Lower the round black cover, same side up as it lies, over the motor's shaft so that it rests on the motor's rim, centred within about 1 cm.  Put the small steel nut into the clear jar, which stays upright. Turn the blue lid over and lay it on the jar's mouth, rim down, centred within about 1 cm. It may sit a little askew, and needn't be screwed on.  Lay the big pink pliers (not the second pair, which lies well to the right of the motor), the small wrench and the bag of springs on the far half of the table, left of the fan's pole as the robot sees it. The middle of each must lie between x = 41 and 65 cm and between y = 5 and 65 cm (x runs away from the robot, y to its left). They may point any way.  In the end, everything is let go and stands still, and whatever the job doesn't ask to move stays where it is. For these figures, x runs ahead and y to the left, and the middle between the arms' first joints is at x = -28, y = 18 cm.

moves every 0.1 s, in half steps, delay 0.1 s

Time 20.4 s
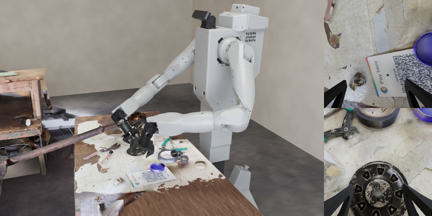C520 R462722701559576473458500409074e500651794 L468705633469592525595530508086e593647613

R501500506
R501502506
R501504506
R501504506
R501502506
R503502505
R501504506
R501504506
R500502504
R503502505
R503502505
R501504506
R501504506
R501502506
R501502506
R501504506
R501504506
R503504505
R501504506
R501502506
R500502504
R500510504
R501518506
R504532507
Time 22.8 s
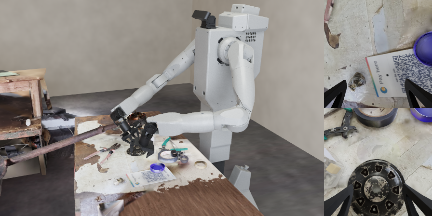C520 R461721701558576472458500409074e499651793 L468706633469592525595530508086e593647613

R503544505
R510540502e497498490
R511528499e495494494
R500514500
R488504499
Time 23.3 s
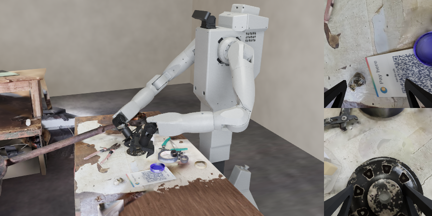C520 R463731703559576474459501409074e500651792 L468706633469592525595530508086e593647613

R493506499500502500496
R501510497
R503506496
R504504498e496494500
R502502499500500500460
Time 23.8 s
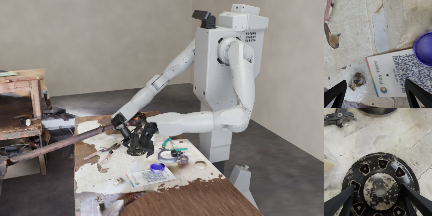C520 R462731702559576472457500410071e499651791 L468706633469592525595530508086e593647613

R499502503501500502460
R498502501500500500460
R501508506500500500460
R504506507502500499460
R504506507503498501460
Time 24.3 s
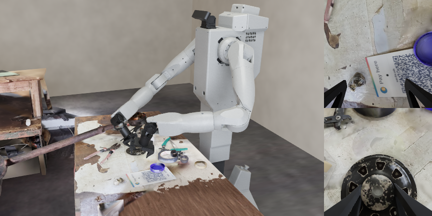C520 R461729701558576472457499410046e498649791 L468706633469592525595530508086e593647613

R500496504 L503498510500502500500
R496484502e486486512 L505498520499504498500
R486454498500502500490e478476518 L514498549496510497500
R470424497 L519498573495516498500
R445390512499518498490 L525494604494524496495
